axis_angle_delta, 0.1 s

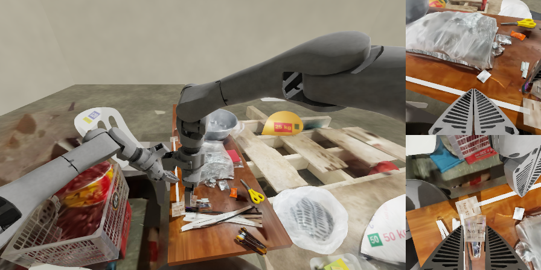R 440 70 55, -1 6 -100, 99 -15 -2, 45. L 563 142 19, 24 -52 -82, -91 -42 0, 0. Base. Camera 36 24 601, 84 -1 -54, -1 -100 0

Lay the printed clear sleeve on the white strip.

right position: 0.0 2.2 0.4; rotation: 0.06 -0.09 0.99 8.1; gripper: 4.2
base: 0.0 0.0 0.0
